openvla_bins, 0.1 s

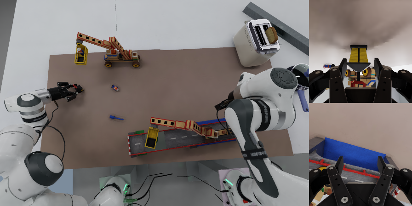R 347 9 716, -1 23 97, 91 -41 10, 67. L -509 -96 942, 63 -32 71, -60 -78 18, 54. Camera 934, 1 -23 -97

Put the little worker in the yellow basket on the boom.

128 128 128 128 128 128 197 128 128 128 128 128 128 158
